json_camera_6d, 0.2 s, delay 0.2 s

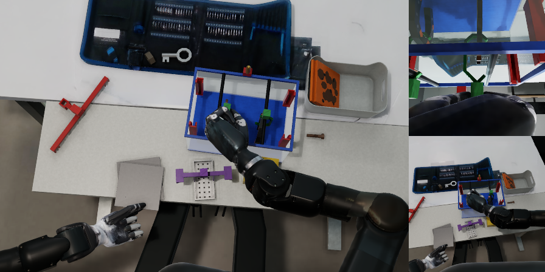R 50 -60 1153, 13 -62 77, -99 -17 3, 15, tips -33 91 167, -36 132 177, -33 94 115, -52 95 112, -70 99 108. L -146 170 1270, 81 -57 16, 0 26 97, 4, tips 4 96 162, 5 129 172, 14 99 111, 32 102 111, 50 107 111. Camera 1279, 0 -25 -97
{"right": {"position": [0.050, -0.060, 1.153], "rotation": [-0.107, 0.763, 0.637, -0.985, -0.167, 0.034], "gripper": 0.015, "thumb": [-0.033, 0.091, 0.167], "index": [-0.036, 0.132, 0.177], "middle": [-0.033, 0.094, 0.115], "ring": [-0.052, 0.095, 0.112], "little": [-0.070, 0.099, 0.108]}, "left": {"position": [-0.146, 0.170, 1.270], "rotation": [0.589, 0.781, -0.207, -0.004, 0.259, 0.966], "gripper": 0.004, "thumb": [0.004, 0.096, 0.162], "index": [0.005, 0.129, 0.172], "middle": [0.014, 0.099, 0.111], "ring": [0.032, 0.102, 0.111], "little": [0.050, 0.107, 0.111]}}

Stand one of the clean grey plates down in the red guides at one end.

{"right": {"position": [0.035, -0.062, 1.154], "rotation": [-0.105, 0.757, 0.645, -0.986, -0.164, 0.032], "gripper": 0.000, "thumb": [-0.033, 0.090, 0.167], "index": [-0.035, 0.131, 0.177], "middle": [-0.033, 0.094, 0.115], "ring": [-0.052, 0.095, 0.112], "little": [-0.070, 0.099, 0.108]}, "left": {"position": [-0.146, 0.170, 1.270], "rotation": [0.589, 0.781, -0.206, -0.005, 0.259, 0.966], "gripper": 0.000, "thumb": [0.004, 0.096, 0.162], "index": [0.005, 0.129, 0.172], "middle": [0.014, 0.099, 0.111], "ring": [0.032, 0.102, 0.111], "little": [0.050, 0.107, 0.111]}}
